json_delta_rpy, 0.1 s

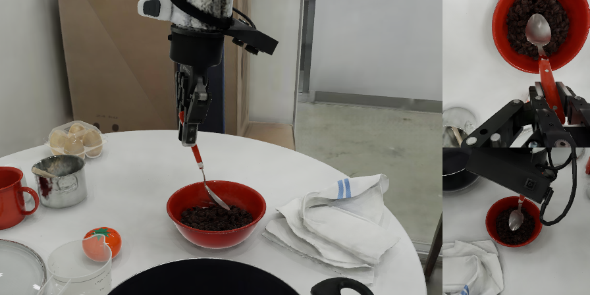R 647 -122 181, 5 12 -99, -78 63 3, 16. Camera 210 422 485, 51 -75 -42, -82 -57 0

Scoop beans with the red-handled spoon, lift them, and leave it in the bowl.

{"arm": {"position": {"x": 1.4, "y": -2.6, "z": 0.8}, "rotation": {"roll": 0.0, "pitch": -0.2, "yaw": -3.9}, "grip": 0.00}}
